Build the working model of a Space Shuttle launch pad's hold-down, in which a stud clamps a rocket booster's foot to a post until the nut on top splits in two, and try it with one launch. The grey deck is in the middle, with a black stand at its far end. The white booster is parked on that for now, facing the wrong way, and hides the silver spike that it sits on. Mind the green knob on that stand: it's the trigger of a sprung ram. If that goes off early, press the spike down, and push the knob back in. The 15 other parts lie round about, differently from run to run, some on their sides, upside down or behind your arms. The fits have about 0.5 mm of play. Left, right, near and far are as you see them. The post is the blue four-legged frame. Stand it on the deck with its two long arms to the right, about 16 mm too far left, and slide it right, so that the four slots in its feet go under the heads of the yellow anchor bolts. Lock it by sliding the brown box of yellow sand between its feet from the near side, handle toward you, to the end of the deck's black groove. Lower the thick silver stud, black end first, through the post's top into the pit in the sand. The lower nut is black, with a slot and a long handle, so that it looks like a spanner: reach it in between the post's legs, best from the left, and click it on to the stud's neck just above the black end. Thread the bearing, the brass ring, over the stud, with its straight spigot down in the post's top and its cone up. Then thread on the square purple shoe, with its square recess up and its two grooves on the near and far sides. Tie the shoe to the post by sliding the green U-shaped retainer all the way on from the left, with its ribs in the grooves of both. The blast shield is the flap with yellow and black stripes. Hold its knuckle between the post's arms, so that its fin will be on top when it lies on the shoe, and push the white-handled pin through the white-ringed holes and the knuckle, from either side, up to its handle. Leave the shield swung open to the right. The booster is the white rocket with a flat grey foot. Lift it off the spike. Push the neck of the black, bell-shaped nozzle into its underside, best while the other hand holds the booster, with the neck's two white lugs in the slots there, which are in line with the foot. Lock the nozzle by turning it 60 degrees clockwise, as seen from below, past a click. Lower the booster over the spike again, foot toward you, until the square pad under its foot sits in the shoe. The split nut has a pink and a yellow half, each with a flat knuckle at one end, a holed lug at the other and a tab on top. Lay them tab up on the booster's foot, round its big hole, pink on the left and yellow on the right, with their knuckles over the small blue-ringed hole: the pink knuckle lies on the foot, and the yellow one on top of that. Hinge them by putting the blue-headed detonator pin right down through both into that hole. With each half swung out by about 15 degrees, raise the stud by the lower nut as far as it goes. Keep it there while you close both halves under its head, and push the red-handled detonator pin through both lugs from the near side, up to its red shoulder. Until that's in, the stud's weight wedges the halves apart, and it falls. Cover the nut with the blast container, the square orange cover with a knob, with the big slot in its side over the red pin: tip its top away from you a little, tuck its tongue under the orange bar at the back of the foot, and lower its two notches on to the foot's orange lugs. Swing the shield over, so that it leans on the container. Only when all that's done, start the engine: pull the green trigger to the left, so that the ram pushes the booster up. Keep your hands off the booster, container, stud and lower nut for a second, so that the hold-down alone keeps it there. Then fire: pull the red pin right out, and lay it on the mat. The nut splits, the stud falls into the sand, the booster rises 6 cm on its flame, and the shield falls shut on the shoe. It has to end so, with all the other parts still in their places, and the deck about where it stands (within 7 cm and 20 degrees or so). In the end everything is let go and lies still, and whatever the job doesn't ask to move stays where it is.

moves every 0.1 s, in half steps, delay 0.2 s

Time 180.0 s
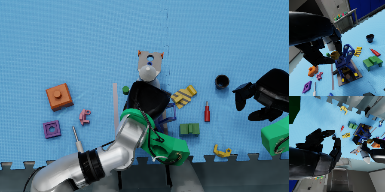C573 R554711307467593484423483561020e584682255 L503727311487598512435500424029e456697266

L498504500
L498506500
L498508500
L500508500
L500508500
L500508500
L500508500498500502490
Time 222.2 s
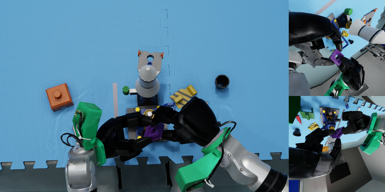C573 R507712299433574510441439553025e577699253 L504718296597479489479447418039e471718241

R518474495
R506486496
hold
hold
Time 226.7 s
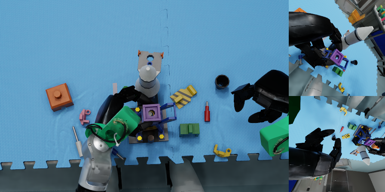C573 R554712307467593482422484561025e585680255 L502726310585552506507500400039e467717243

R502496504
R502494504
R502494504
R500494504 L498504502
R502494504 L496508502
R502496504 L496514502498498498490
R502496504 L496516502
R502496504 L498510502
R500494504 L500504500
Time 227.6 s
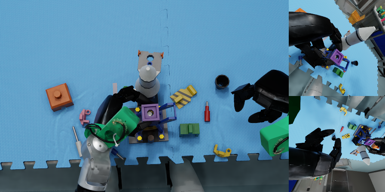C573 R554712307467593482422484561025e585680255 L501728310585552507507501400039e467717243

R500494504
R500496502
R502496502
R502496502
R502496502
R502496502
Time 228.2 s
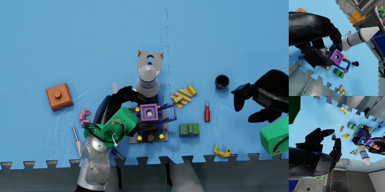C573 R554712307467593482422484561025e585680255 L500728310585552507508500400039e467717242

R502496502
R502496502
R502498502
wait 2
L500502500
L500504500
L500506500
L500506500
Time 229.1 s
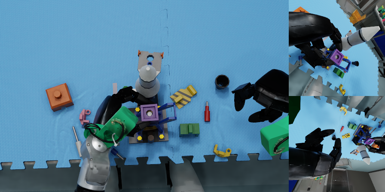C573 R554712307467593483423484561025e585680255 L501729310585552506508500400039e467717242

L500506500
L502504500
L502504500
L502506500
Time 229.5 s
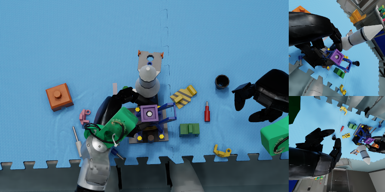C573 R554712307467593483423484561025e585680255 L501730310585552506508500400039e467717242

L502506500
L502506498
hold
hold
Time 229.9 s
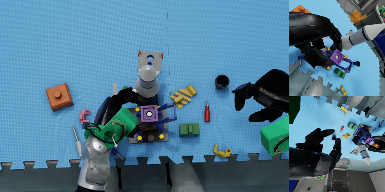C573 R554712307467593483423484561025e585680255 L501731310585552506508500400039e467717242

hold
hold
L502500500500502500520
L502500500500502500520
L502500500500502500516
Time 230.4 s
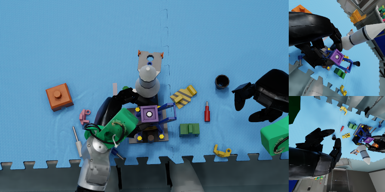C573 R554712307467593483423484561025e585680255 L501731310585552507508500400039e467717242

L502498500500500500511
L500498500500500500508
L500498500500500500507
L500498500500500500506
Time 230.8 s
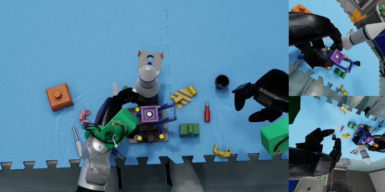C573 R554712307467593483423484561025e585680255 L501731310585551506508500400045e467717242

L500498500500500500506
L500498500500500500505
L500498500500500500505
L500500500500500500505
L500500500500500500505
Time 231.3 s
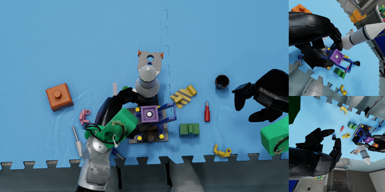C573 R554712307467593483423484561025e585680255 L501731310586551506508500400047e466717242

L474482498502502500505
L446462496502502502505
L454466497502500500505
L478482500500498498505
L496494502500500498505
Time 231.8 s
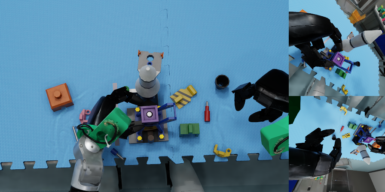C573 R554712307467593483423484561025e585680255 L496728310585552505506500400047e464717242

L498498502500500500505
L496498502500498500505
L496498502500498500505
L496498502500498500505
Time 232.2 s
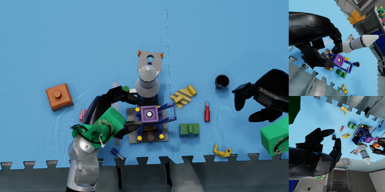C573 R554712307467593483423484561025e585680255 L495727309586551505506500400047e463716242

L496500502500498500505
L496500502500500500505
L496500504500500500505
L498500502500500500505
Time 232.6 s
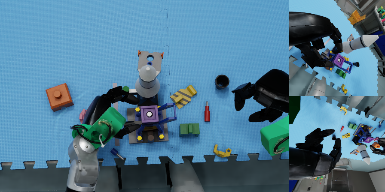C573 R554712307467593483423484561025e585680255 L495726309586551505506500400047e463716242

L498498502502498500505
L498498502502498500505
L498498504502498500505
L496500504500500502505
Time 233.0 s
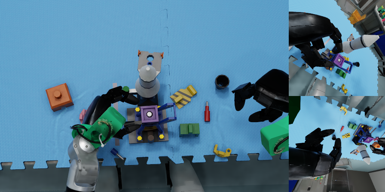C573 R554712307467593483423484561025e585680255 L495727309586551505506499400047e463716242

L486460499509508511524
L474420494518514521524
L477406490526520528519
L483416489526520530513
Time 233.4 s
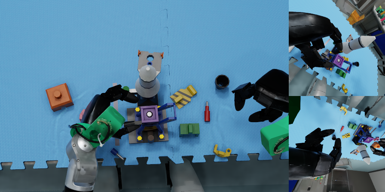C573 R554712307467593483423484561025e585680255 L494723309584554504503503400054e461715243

L489436489526520530510
L491446491526520530508
L494456494528520530506
L496460496530522530505
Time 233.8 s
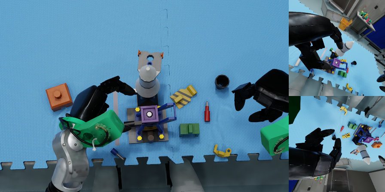C573 R554712307467593483423484561025e585680255 L491709307574567502487517402065e453711248

L500468496530522530505
L502472496530522530505
L506478496530520530505
L506482496530520532505
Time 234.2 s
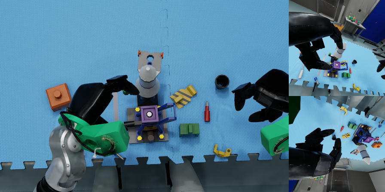C573 R554712307467593483423484561025e585680255 L492702306562578503468529410066e448707250

L508488499530520532505
L510492499530520530505
L512500499530520530505
L512502501532520530500
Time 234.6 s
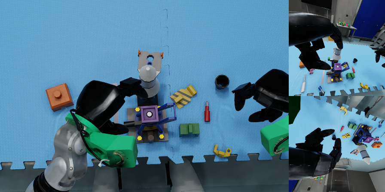C573 R554712307467593483423484561025e585680255 L495700304548587508449535421066e446703253

L516508501532520530500
L518510503532518530500
L520518501530518530500
L522522504532518530500
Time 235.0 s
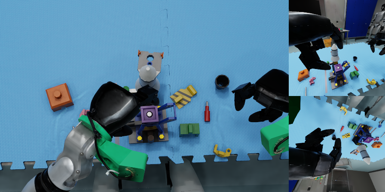C573 R554712307467593483423484561025e585680255 L499701302534592517432537437067e445701254

L524530504532520530500
L526534506532520530500
L530540506532518530500
L534544507532518530500
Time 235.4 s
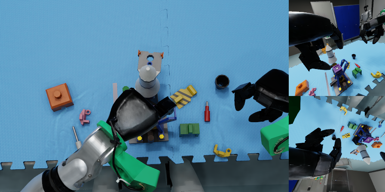C573 R554712307467593483423484561025e585680255 L505706300521593529417533455067e446700256

L536552507532518530500
L538560507532520532500
L538566507530518530500
L535568509528516528500
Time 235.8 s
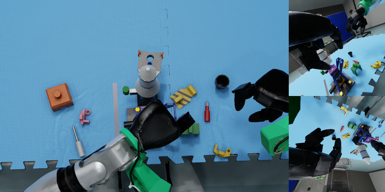C573 R554712307467593483423484561025e585680255 L512715299510590542407523473067e449701258

L527550510522512522500
L525550512521510520500
L531556512521510518500
L531556512521508516500
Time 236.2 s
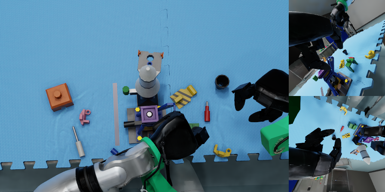C573 R554712307467593483423484561025e585680255 L520726298503585553402511487067e455704260

L523552514517506513500
L515542515513502511500
L515534513512502507500
L509524515510498505500e521512492
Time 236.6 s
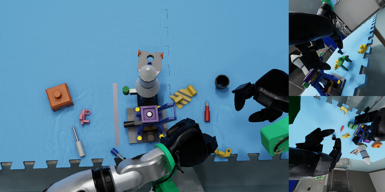C573 R554712307467593483423484561025e585680255 L526736297500580560400503495067e461706260

L502520520508496503500
L500514522
L498510524
L500510522504498500500
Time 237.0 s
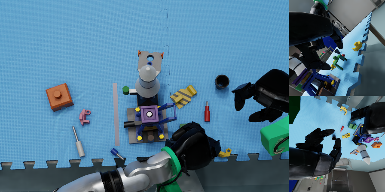C573 R554712307467593483423484561025e585680255 L528741297499578562400501497067e464708259

L501510520
L501510520
L499508518
L499502516
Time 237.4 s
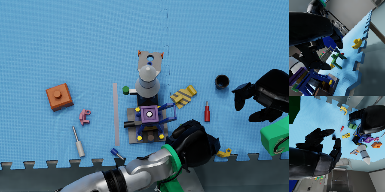C573 R554712307467593483423484561025e585680255 L529744299498578563400500497067e466708259

L499496512
L499494510
L499494512
L499494510
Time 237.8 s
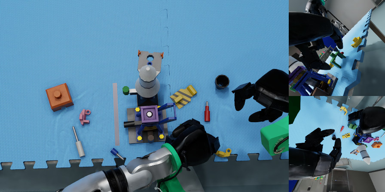C573 R554712307467593483423484561025e585680255 L529745300498577563400500497067e467708259

L499494510
L499494510
L499494510
L499494512
L497494510
L497496508
L500496506
L500496506
L498496506
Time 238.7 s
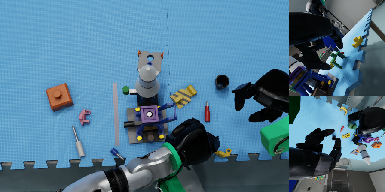C573 R554712307467593483423484561025e585680255 L529745301498577564400500497067e467708260

L500496506
L500496506
L500496506
L498496506
L498496506
L500498504
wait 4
L499506510
L501512514
L501514516500502500500
L499514514
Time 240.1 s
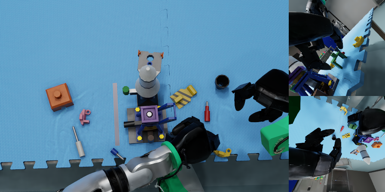C573 R554712307467593483423484561025e585680255 L529745301498577564400500497067e467708260

L499514512
L499514510
L499514510
L497514510
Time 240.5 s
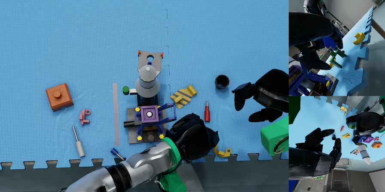C573 R554712307467593483423484561025e585680255 L529747304499576565400500498067e469708260

L498508506
L500504502
hold
hold
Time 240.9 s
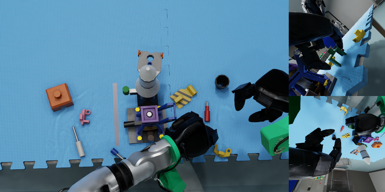C573 R554712307467593483423484561025e585680255 L529749306498576565400500498067e471708261

hold
L500500498498500500460
L500500498500500500460
L500500498500500500460
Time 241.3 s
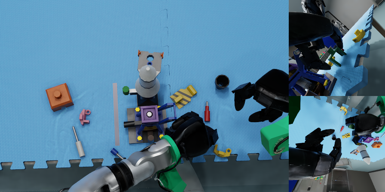C573 R554712307467593483423484561025e585680255 L529749306498576565400500498064e471708261

L500500500500500500460
L500500500500500500460
L500502500500500500460
hold
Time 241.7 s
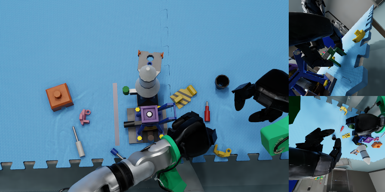C573 R554712307467593483423484561025e585680255 L529749306499576565400500498047e471708261

hold
hold
hold
L498470498
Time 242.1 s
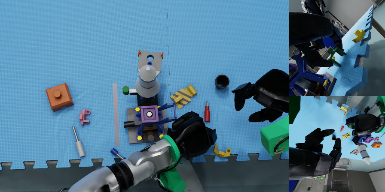C573 R554712307467593483423484561025e585680255 L529749306499576565400500498047e470707261

L498440498
L504444494
L508464501
L502490500
L500498502
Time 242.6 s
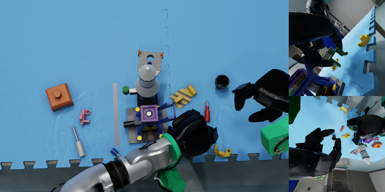C573 R554712307467593483423484561025e585680255 L529742305498576565400500498047e468706262

hold
hold
hold
hold
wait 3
